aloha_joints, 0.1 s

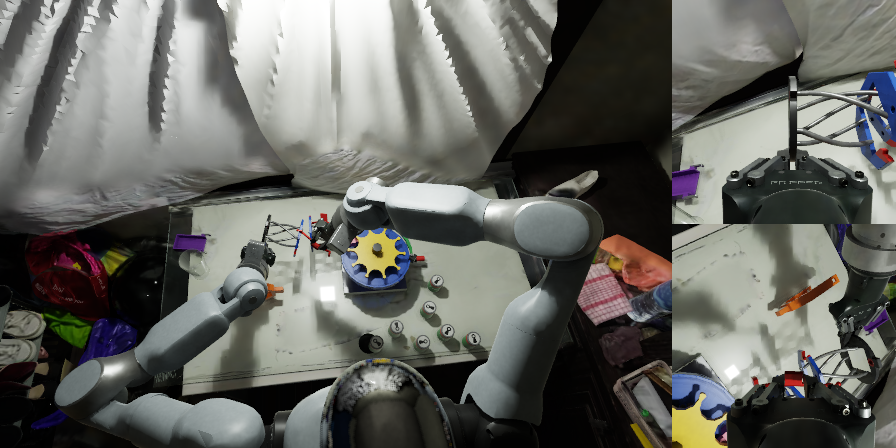R joints -116 -75 79 100 43 2 -36, 459 71 260, 15 41 -90, 51 75 43, 22. L joints 29 -24 23 -125 -99 41 -59, 520 224 173, 72 -3 -70, -23 -95 -20, 7. Camera 14 46 1230, 46 -3 -89, -8 -100 0
[0.500, -0.425, 0.399, -2.190, -1.725, 0.721, -1.029, 0.07, -2.030, -1.315, 1.378, 1.752, 0.747, 0.038, -0.628, 0.21]

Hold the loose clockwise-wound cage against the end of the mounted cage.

[0.455, -0.442, 0.439, -2.176, -1.748, 0.719, -1.059, 0.00, -2.075, -1.357, 1.416, 1.730, 0.850, -0.049, -0.603, 0.00]
